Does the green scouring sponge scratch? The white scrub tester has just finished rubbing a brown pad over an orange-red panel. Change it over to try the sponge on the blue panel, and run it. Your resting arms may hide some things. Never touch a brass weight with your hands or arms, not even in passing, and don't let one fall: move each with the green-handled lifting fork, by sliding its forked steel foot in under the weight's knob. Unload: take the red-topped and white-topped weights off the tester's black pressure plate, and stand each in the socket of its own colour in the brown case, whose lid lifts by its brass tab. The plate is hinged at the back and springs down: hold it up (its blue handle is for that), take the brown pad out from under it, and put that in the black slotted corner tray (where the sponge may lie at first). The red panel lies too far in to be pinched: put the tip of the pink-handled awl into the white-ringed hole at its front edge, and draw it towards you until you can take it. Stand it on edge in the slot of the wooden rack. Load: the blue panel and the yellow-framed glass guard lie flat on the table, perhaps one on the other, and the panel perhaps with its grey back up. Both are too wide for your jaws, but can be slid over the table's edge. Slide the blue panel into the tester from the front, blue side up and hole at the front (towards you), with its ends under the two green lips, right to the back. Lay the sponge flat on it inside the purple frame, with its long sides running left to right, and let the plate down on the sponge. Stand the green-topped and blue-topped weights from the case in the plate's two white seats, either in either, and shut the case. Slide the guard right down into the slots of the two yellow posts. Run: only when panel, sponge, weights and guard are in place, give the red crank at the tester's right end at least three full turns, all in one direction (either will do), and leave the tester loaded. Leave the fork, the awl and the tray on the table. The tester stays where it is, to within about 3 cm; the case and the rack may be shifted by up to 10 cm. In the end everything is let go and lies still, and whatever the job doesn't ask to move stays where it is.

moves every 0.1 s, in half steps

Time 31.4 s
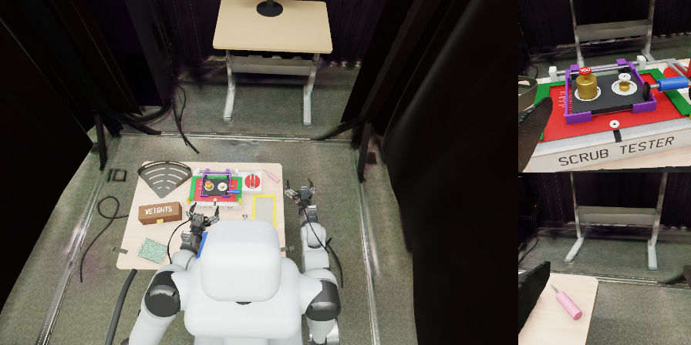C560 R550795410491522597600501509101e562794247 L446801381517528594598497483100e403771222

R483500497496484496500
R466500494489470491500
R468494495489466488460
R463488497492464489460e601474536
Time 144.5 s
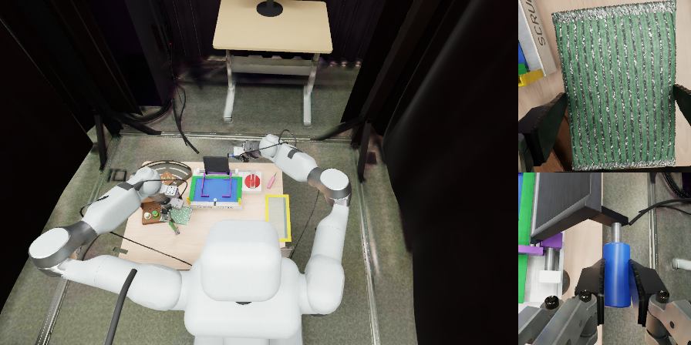C560 R474803446448576539501455589020e571718353 L410810367511599498482500402081e356710296

L539502549501496501500
L550502560
L528500537
L528500537500496500500
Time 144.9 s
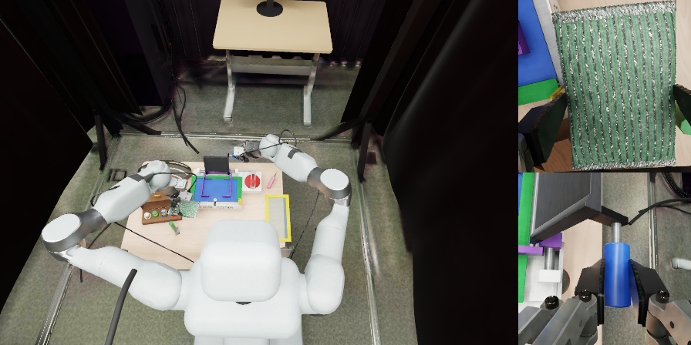C560 R474803446448576539502455589020e571718353 L418811376510599498483500401081e360710307

L539502549
Re501512499 L551502562500498500500
Re501512499 L529500539
L529500539501496501500
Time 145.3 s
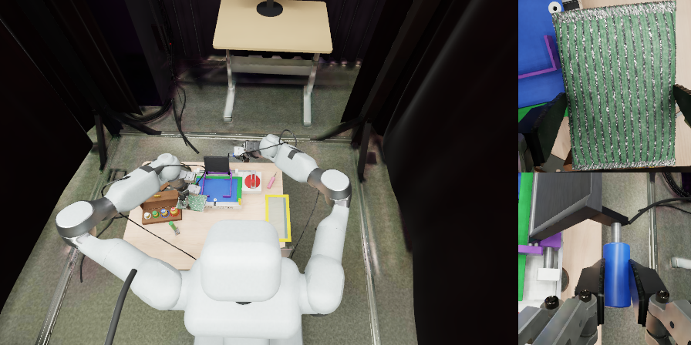C560 R474803446448576539502455589020e572719353 L426811384510599498485500401081e365710317

L539502549
L553502560501496499500
L528500540
L526500539
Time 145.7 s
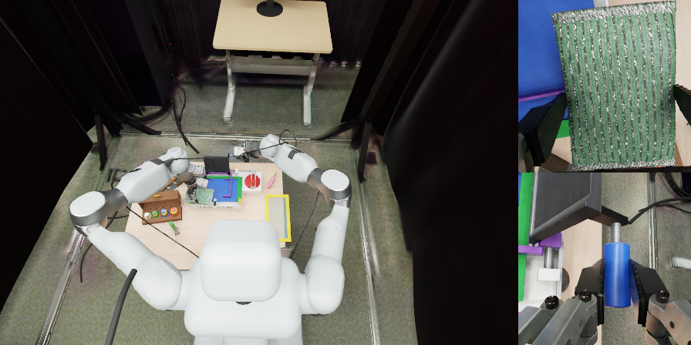C560 R474803446448576539502455589020e572719353 L433812393510599499487500401081e372711326

L539502549500496500500
L553502557
L529500539
L528504537500496500500e532492533
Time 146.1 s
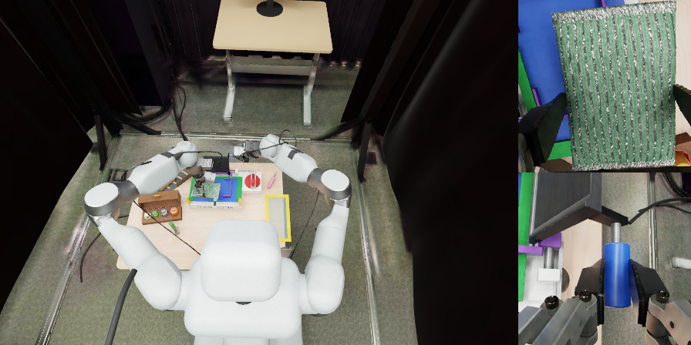C560 R474803446448576539502455589020e572719353 L441813401511599498488500401081e379712335

L536508546500494500500e543494542
L540508553501494501500
L525506540
L515518524501494501500
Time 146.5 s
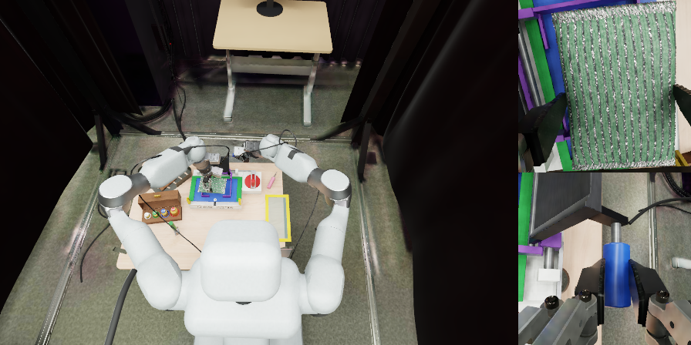C560 R474803446448576539502455589020e572719353 L448815408510599499492500400081e386712341

L511524517500492500500
L511526512500494500500
L508520511501494499500
L508514509
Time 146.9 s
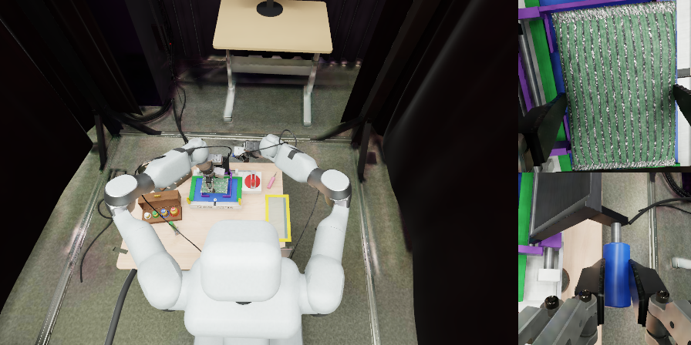C560 R474803446448576539502455589020e572719353 L449820410510599500495500400081e389715343

L506512509e511496509
L506510509500496500500e513492510
L500510508
L503510509501496501500
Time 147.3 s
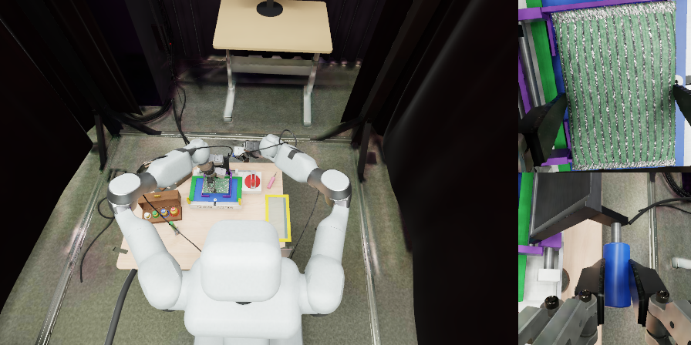C560 R474803446448576539502455589020e572720353 L450823412510599500497500400081e390715344

Re501510499 L504508507
Re501510499 L503504503
hold
hold
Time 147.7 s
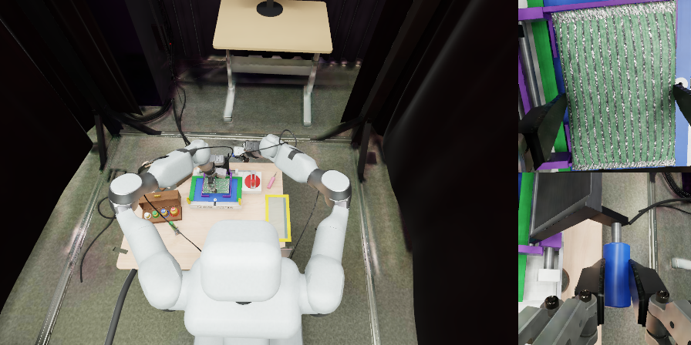C560 R474803446448576539501455589020e572721353 L451824412510599500498500400081e391716345

hold
L500504503
L500510503
L500518500
L500520500
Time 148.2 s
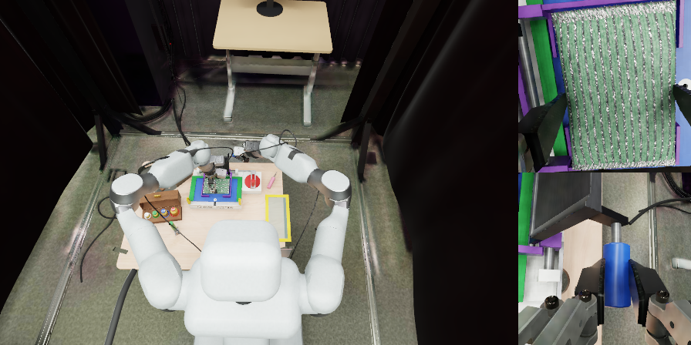C560 R474803446448576539502455589020e572721353 L451826412510599500498501400081e392717345

L500520500
L500520500
L500524500
L501528501
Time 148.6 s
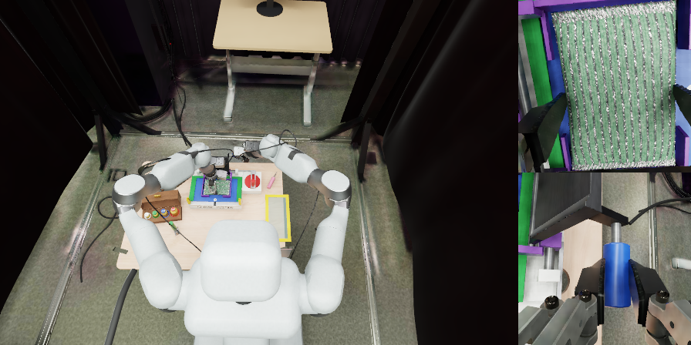C560 R474803446448576539502455589020e572721353 L451830412510599501498501400081e392719345

L500518500500500500515e508500506
L499506499500500500515e504492504
L494500500499500501511
hold
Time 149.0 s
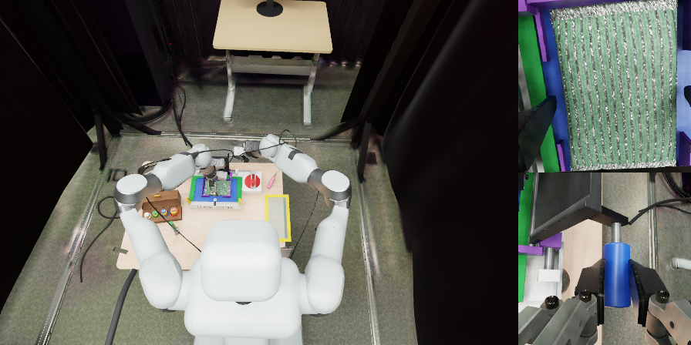C560 R474803446448576539502455589020e572721353 L451832412511599500499500400095e393718346

hold
hold
hold
L501464499
L503430497
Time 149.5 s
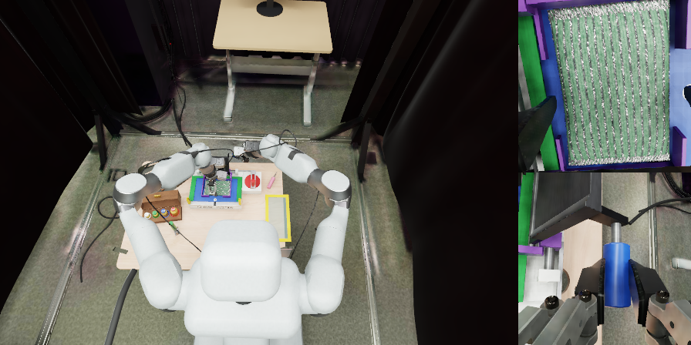C560 R474803446448576539502455589020e572721353 L451828412510599499499499400095e393716346

L507410493
L513412485
L516414476
L517414475
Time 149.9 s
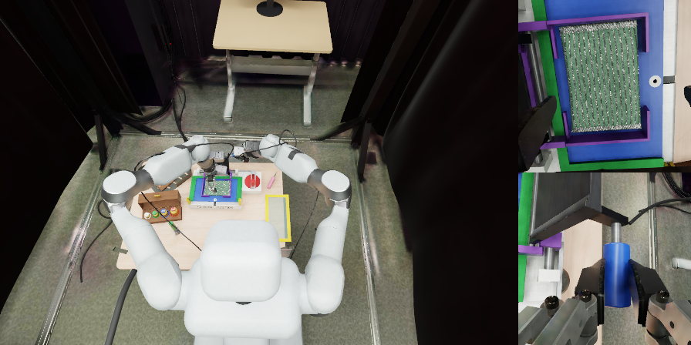C560 R474803446448576539502455589020e572721353 L452811408510600499499499400095e389708343

L512446486
L507480496
hold
hold
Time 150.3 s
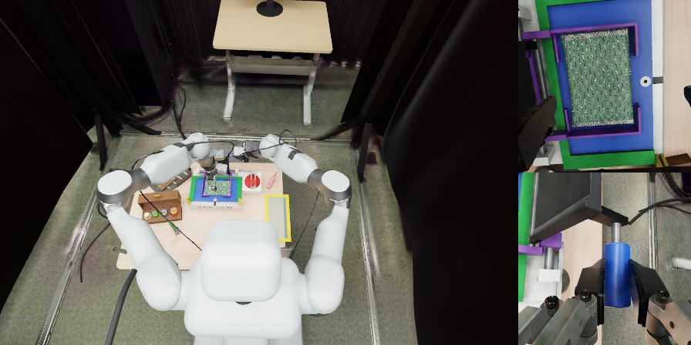C560 R474803446448576539502455589020e572721353 L453807407510599500498500400095e387705342

hold
hold
L475500485501498499460
L450500471500498497460
L433500465500498497469
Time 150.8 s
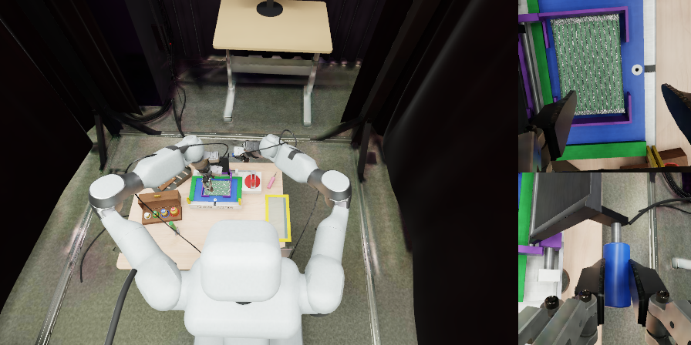C560 R474803446448576539502455589020e572721353 L447807403512599500500500400062e381705337

L458500477501500499488
R499492479496500499490 L462500470502496493500
R499484456492500500490 L458500460504492487500
R497480442489498500490 L443502452505486485500
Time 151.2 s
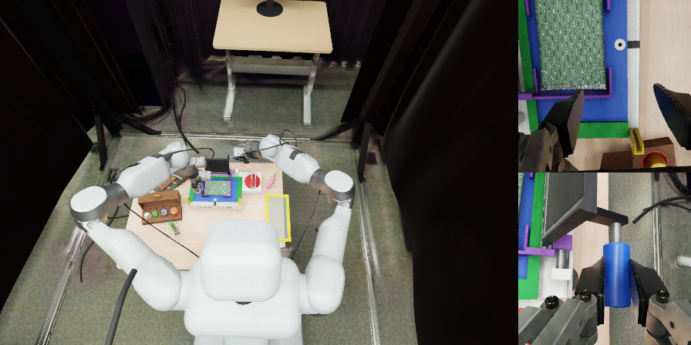C560 R475801442449578537502458591020e575719352 L437807397517598503505502400056e371706326

R495488457492498500490 L470502463502492487500e460496444
R494494456492498500490 L471502464502492487500e463496441
R495496446490498501490 L458500460506490486500
R495498438487498501490e527506488 L444504448505486482500
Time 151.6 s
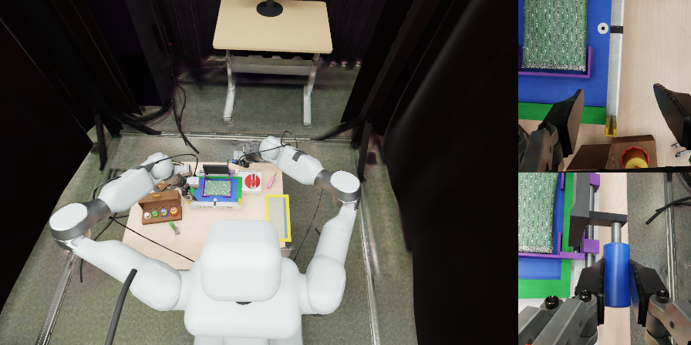C560 R474799432448580531502464593020e579717351 L429807389527596507512504401056e362707311

R496500456492498500490e517508492 L468504461502492487500
R494508459493500501490 L467504463502492490500
R497514450492500500490 L461502457505490485500
R497518442490500501490 L446504447505486482500
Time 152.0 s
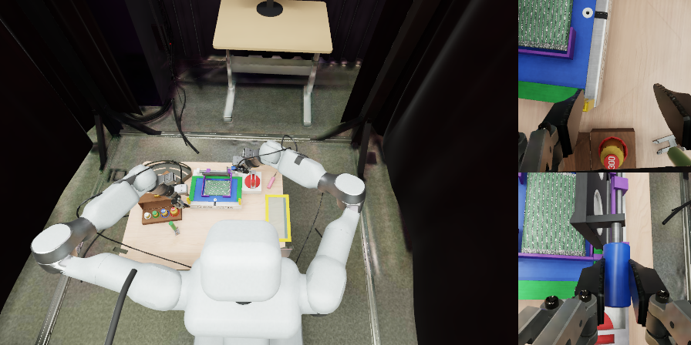C560 R474800423448582526501470596020e582719349 L421807381536592512520505402056e356709295

R499514462493500501490 L464506463500490489500
R499518465493500501490 L465504464500492489500
R499524462492500500490 L460502458505490485500
R499532456490500501490e506500497 L442506445503484483500
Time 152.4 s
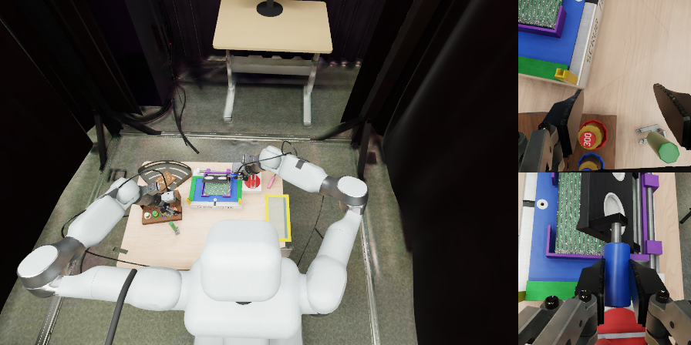C560 R474805414448583520501477597020e585720348 L413808373544588517527505404056e354710280

R499522473e503494500 L465506461502490487500
R502524482496500499490 L465506464502492487500
R500528480494500500490 L457504458503490486500
R500538472492500500490 L437510447502484484500
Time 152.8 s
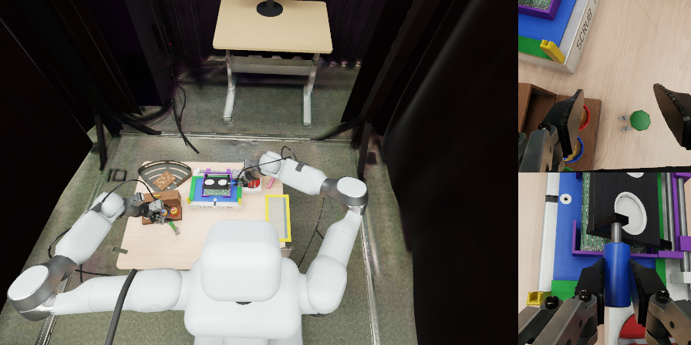C560 R474811407448584515501483599020e585721347 L405808365552582522534504406056e353711266

R499528482 L461508463502490487500
R499524490496502501490 L462522467502488487500
R496526490494502503490 L462530464503486483500
R497530489493500501490e489504505 L453540457502484484500
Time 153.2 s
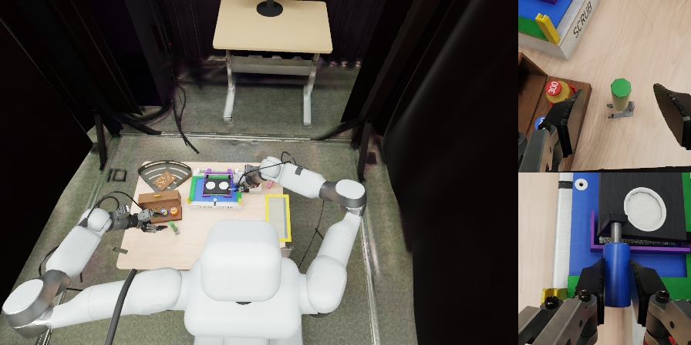C560 R475819403448585511501488599020e585725347 L398811358559575529543502410056e354711258

R493522493e487498507 L471526475500492492500e500488494
R490516496496500501490 L489512491e500488506
R490506498499500501518
R492500500499500501518
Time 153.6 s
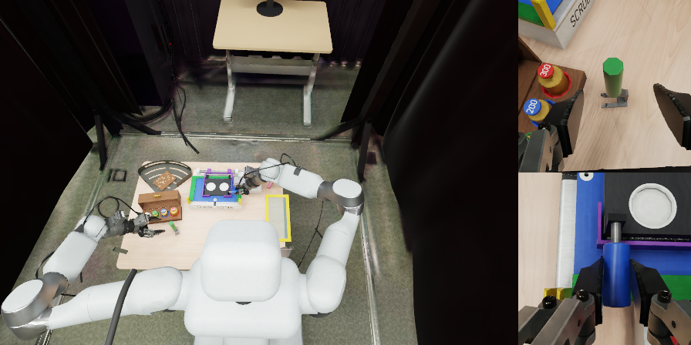C560 R475822402449585509502490600027e583725348 L396814356560574530545500410056e355709257

R492494500500500503514
R492494500
R492496500
R493494501
